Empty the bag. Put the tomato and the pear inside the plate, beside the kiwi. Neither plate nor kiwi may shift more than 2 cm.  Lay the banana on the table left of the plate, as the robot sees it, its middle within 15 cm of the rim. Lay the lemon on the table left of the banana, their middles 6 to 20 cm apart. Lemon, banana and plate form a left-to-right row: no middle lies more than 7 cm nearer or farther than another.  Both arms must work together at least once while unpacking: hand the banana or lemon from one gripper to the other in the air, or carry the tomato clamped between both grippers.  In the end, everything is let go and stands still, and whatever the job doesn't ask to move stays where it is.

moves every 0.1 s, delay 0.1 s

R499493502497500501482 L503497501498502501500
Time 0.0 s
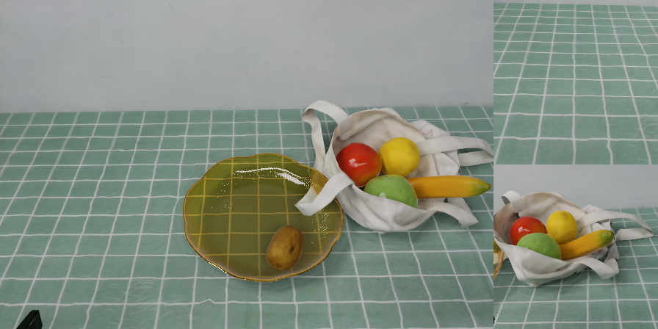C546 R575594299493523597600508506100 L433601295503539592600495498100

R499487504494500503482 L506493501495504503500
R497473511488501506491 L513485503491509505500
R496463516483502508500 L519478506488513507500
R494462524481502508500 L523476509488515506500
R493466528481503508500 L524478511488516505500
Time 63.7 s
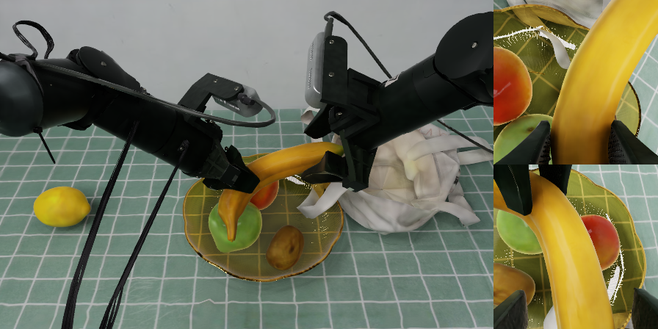C546 R518594345445579529512474596059 L499601341566574512552467421031

R506493495
R511486492
R520479488 L497499501501500501500
R529475487 L494499501500498502500
R533473487 L491499501498496503500
R537476488 L485499501496491505500
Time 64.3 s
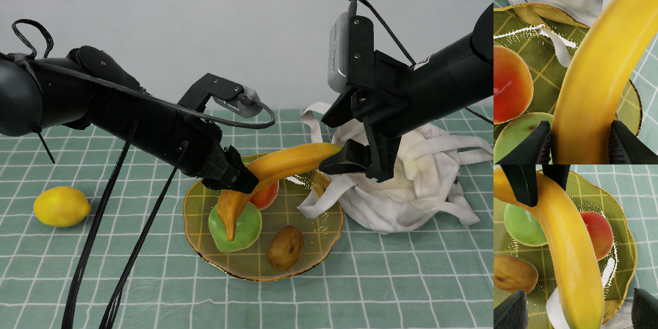C546 R523587343445578530513473595059 L499601341566574512551468420031

R540480489 L480500502495487506500
R537485491499497498500 L479500503495486506500
R535488492499497499500 L475500503494482507500
R534489492499497499500 L471500503493479508500
R527492493 L467500503493477509500
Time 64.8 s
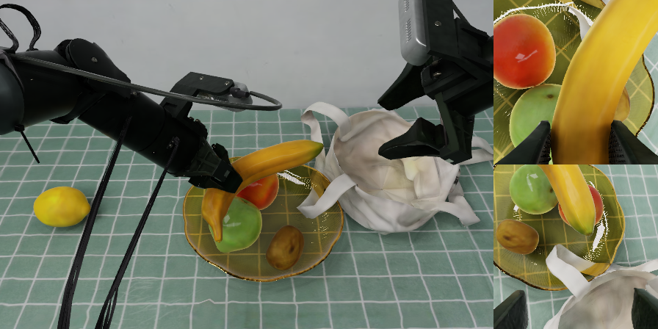C546 R539578340446579529513474596059 L492600340556581517567468433030

R519493494 L466500504494476509500
R509496495 L465500505495475508500
R504498496 L465500505496475508500
R501499496 L465500505496475507500
R500499497 L465500505497474507500
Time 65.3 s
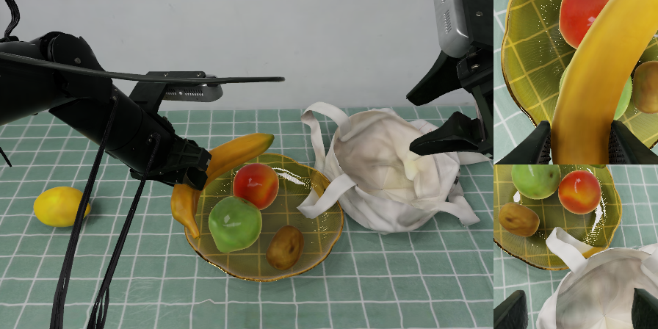C546 R546576340446579529513474596059 L481600341540588524586472457030

R500499497 L465501505498474507500
R500499497 L465502504499474507500
R500499497 L464506504500474507500
R501499497 L464509504501474506500
R501499497 L464516505502474506500
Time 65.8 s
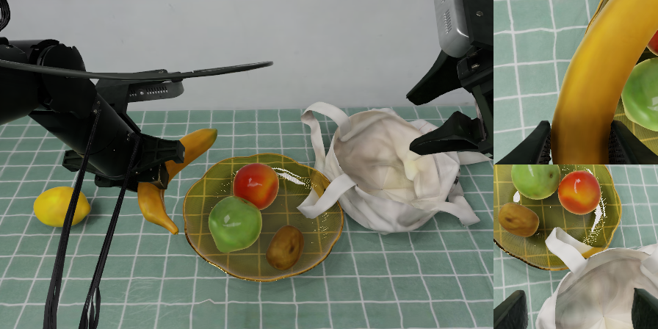C546 R546576340446579529512474596059 L466602341519593532598482494030

R500499498 L464523505503475506500
L475517505503483504500
L481522505503488503500
L484530505503491502500
L484538505502491502500
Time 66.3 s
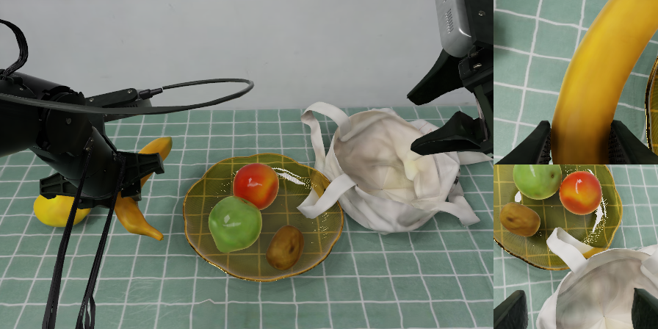C546 R546576339446579528512474596059 L457609341504593537597488519030

L486540504501493501500
L490536504501496501500
L493530504
L495522504
L495518503
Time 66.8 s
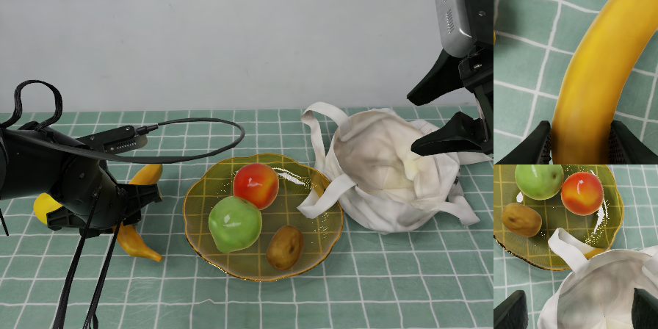C546 R546576339445579528511474596059 L453624341500593538596490525030

L496516503
L496515502
L496514502
L496512502
L496509502
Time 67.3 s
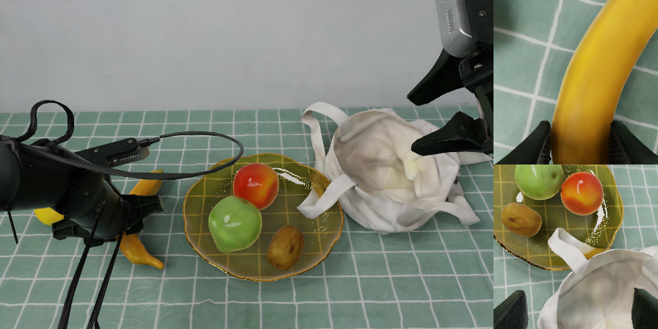C546 R546576339445579528511474596059 L453629341500592538596490525030

L496509501
L496511501
L496511501
L496509500500499500527
L496508500499499500527
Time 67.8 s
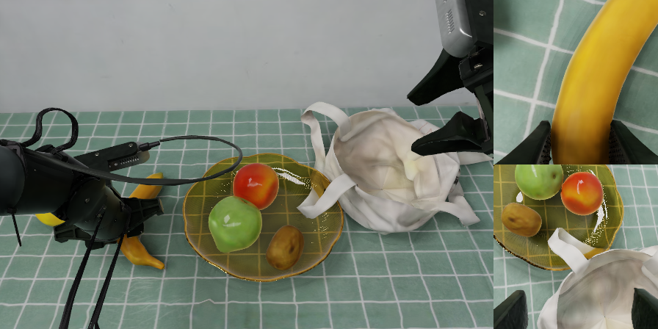C546 R546576339445579528511474596059 L452631342500592539596489525030

L496506500499499500516
L496505500
L497504500
L497504501
L497504500
L497504500
L497504500
L497504500
L497504500
L497504500
L497504500
L498503500
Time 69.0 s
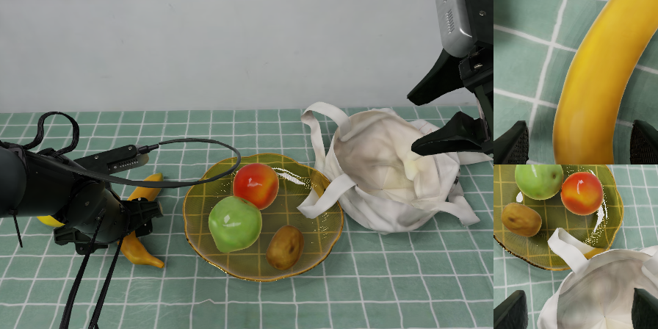C546 R546576339445579528511474596059 L452632342500592539596489526056

L499502500
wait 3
L500493499
L500486498
L499468496
L498452495
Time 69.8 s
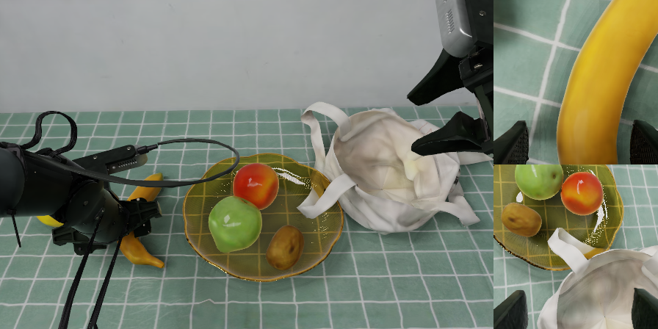C546 R546576339445579528511474596059 L451631341500592538596490526056

L497440495
L495436496
L492440495
L491446494
L492455495
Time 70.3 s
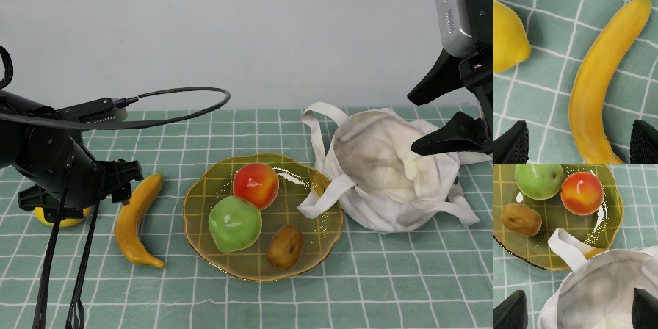C546 R546576339445579528511474596059 L449611340499592539596490526056

L493462495
L496471496
L498478497
L500486499
L500490500
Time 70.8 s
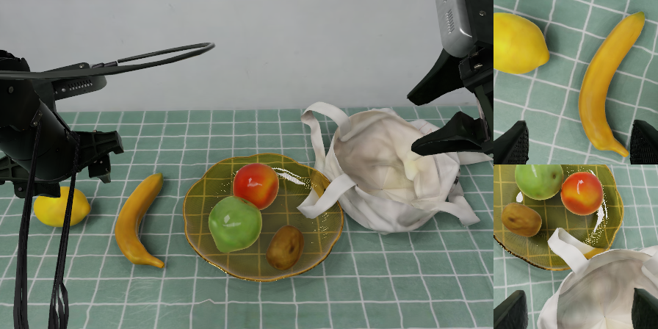C546 R546576339445579528511474596059 L446598339499592538596490526056

L501492500
L501492500
L502492500
L502492500
L502492500
L502492500
L502493500
L502494500
